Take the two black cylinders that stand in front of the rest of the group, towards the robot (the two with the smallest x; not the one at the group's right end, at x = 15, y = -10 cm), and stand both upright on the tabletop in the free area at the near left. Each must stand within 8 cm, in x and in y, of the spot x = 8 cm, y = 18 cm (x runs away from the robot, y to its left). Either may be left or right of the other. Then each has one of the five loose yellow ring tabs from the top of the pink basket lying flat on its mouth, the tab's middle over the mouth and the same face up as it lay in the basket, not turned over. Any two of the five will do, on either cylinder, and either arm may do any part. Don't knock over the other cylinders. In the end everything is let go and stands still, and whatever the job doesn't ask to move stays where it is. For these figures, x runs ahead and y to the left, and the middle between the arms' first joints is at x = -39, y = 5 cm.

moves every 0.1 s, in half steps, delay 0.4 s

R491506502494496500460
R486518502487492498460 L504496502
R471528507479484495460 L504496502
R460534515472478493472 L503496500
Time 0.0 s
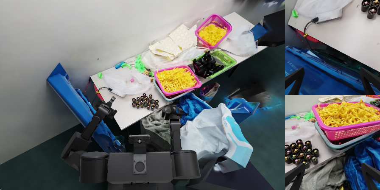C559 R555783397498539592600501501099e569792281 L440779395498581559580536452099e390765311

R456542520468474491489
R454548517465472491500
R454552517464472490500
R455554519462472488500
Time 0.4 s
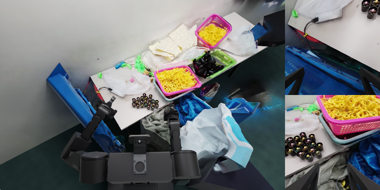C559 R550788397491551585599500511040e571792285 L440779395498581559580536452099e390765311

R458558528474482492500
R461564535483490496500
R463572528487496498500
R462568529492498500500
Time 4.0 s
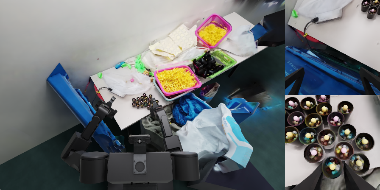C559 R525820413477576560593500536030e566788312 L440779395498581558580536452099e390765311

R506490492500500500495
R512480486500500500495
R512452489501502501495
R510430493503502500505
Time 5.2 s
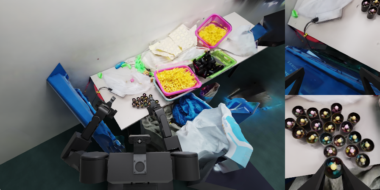C559 R513809410472577557589500545027e562788313 L440779395498581558580536452099e390765311

R388510493499476499500e472476550
R404518495500476500500
R444544497499488499500
R469566496
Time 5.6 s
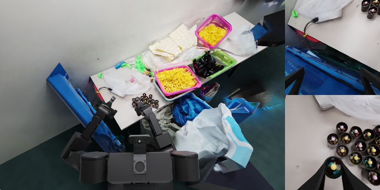C559 R488808408461577551580500560027e552786320 L440779395498581558580536452099e390765311

R493562495494500497500e506492513
R502548496e515492516
R508526503
R525520513
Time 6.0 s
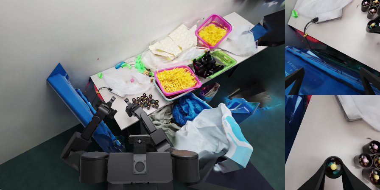C559 R473814407455575549573499568027e547783326 L440779395498581558580536452099e390765311

R525518510
R525516510
R524512508e523492514
R524508508e523492514
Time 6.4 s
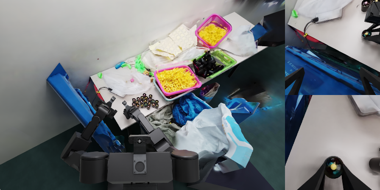C559 R469819406454576546572502569027e546783327 L440779395498581558580536452099e390765311

R525508510503500494500
R524504511
R522506510
R518504508
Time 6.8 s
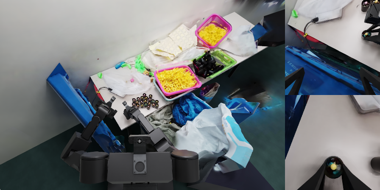C559 R469820405454576546572502569027e547782328 L440779395498581558580536452099e390765311

R512502505
R504502502
hold
hold
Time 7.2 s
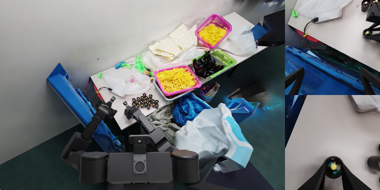C559 R472821407455576547573501569027e549782329 L440779395498581558580536452099e390765311

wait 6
R501502499499500499530
R501502499499500499530
R500498500500500500520
R497496500
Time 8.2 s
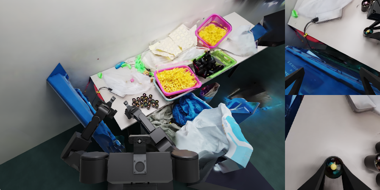C559 R472821407455576547573500568027e549782329 L440779395498581558580536452099e390765311

R497476500e511492512
R499458501e515490516
R502420509506496500500
R502392511507498505500
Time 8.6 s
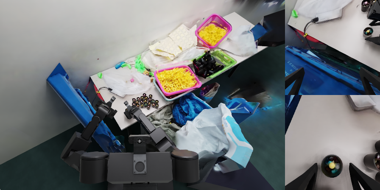C559 R473822407456577546573501568055e550781330 L440779395498581558580536452099e390765311

R524402508510508508500
R555426504508520506500
R599458497504530504500
R623482484501534504500
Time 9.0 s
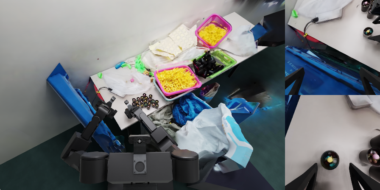C559 R475814406458579544573500569055e553781330 L440779395498581558580536452099e390765311

R631486478503536503500
R631476484504538502500
R610472487504532504500
R595476492504528504500
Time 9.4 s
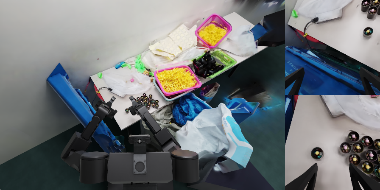C559 R491805407466578553584500554055e560783326 L440779395498581558580536452099e390765311

R562500503503518503500
R532520514504510502500
R506540522
R499556525
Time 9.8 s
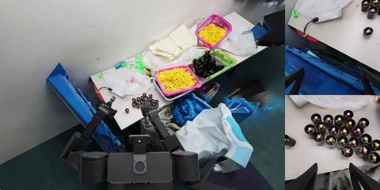C559 R514803405480578560595500533055e569786316 L440779395498581558580536452099e390765311

R495546521494502503500
R492524518
R487504512
R483498505
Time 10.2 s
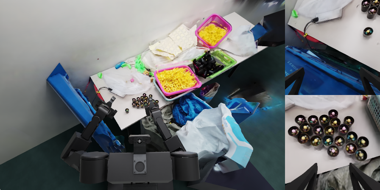C559 R519809408483576563596498528055e571786315 L440779395498581558580536452099e390765311

R481494503
R481492503
R483492502
R484492503
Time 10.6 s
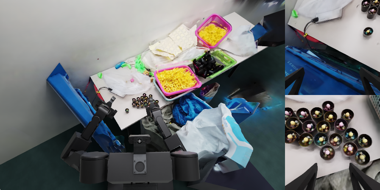C559 R521813410484577562596497528055e570785316 L440779395498581558580536452099e390765311

R486494502
R494496503
hold
hold
hold
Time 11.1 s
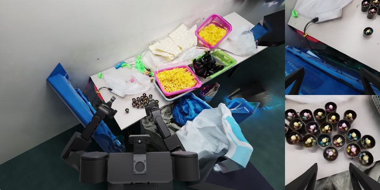C559 R518813411482577562596499528055e569786316 L440779395498581558580536452099e390765311

hold
R496508504500500500495
R491516511500500500495
R491524514499500499495
R494526514
R495528512
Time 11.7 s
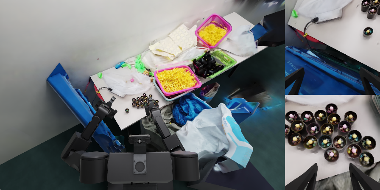C559 R518813412482576562596500528052e568786317 L440779395498581558580536452099e390765311

R495530512
R492526510
R494522508
R497514503
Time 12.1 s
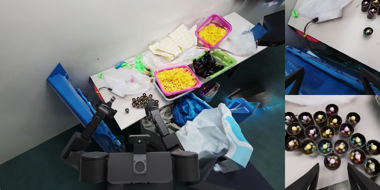C559 R517817415483576562596499527049e567785319 L440779395498581558580536452099e390765311

R499508499
R497502497
R497502497
R497502497
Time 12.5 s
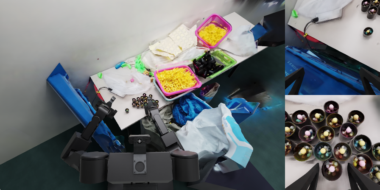C559 R517820417483577562596500527049e566785320 L440779395498581558580536452099e390765311

hold
R499502499500500500495
R499502499500500500495
R499502499500500500490
R499500499500500500490
R499500499500500500490
R499500499500500500490
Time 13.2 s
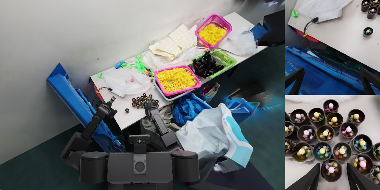C559 R517820417483577562596500527042e565785320 L440779395498581558580536452099e390765311

R503492492500500500490
R509484483500500500490
R509452486501498499495
R506426489503500500495
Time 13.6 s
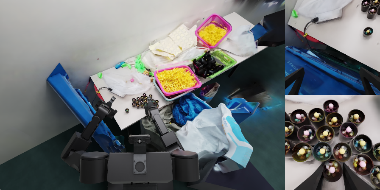C559 R517820417483577562596500527027e565785320 L440779395498581558580536452099e390765311

R486426488507496502495
R468440480508490500505
R437468457506484497500
R411488440504480499500
